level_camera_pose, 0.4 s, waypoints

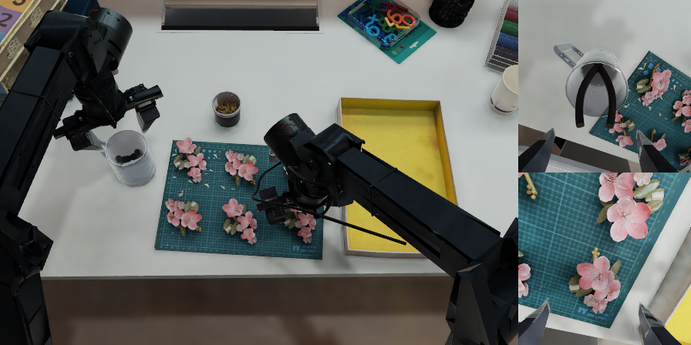R 87 781 307, -3 99 11, 96 0 28, 73. L -215 695 394, 1 100 2, 90 -2 44, 67. Camera 851, 1 90 43, 100 -2 0
R522695327497599511596500528073 L446674349501600502590498544067

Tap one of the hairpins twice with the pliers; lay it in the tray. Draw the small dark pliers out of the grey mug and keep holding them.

R522698327497599511596500529072 L446676348501600501590499544066
